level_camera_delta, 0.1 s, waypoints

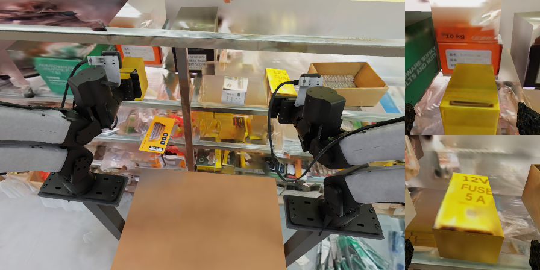R 253 421 506, 2 22 97, 100 -1 -2, 94. L -235 378 558, -3 7 100, 100 3 3, 83. Camera 851, 0 76 65, 100 0 0

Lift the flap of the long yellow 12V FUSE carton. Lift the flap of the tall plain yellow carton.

R500499500499501501500 L500500500500501500499
